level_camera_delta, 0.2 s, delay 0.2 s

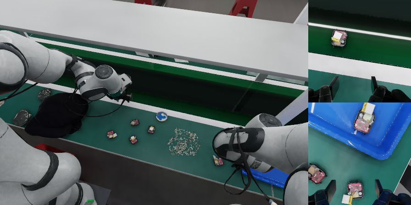R 367 812 251, 1 100 -2, 12 -2 -99, 74. L -185 810 596, 5 95 30, 99 -2 -12, 62. Camera 869, 0 81 58, 100 0 0

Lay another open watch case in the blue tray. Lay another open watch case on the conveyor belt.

R474500505502487501501 L511490420495473503511
